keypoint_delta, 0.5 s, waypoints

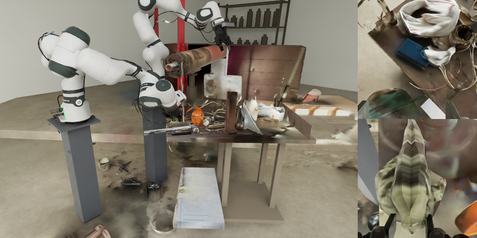R -13 484 1301, 17 73 67, 97 0 -25, 38. L 333 119 1702, 31 88 -35, -73 -1 -68, 89. Camera 505, 0 35 94, 100 0 0

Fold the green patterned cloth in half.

R500499499504499501495499503
